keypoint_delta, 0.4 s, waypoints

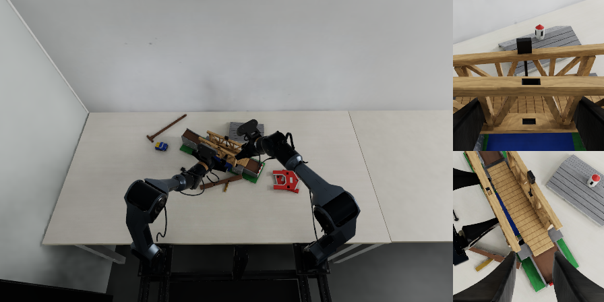R 76 836 537, -30 82 48, 84 -2 54, 32. L -47 945 580, 42 43 80, 87 6 -49, 77. Camera 1070, -1 85 53, 100 1 0

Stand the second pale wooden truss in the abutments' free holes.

R500500500500500500500500500 L504520505465486527533499483
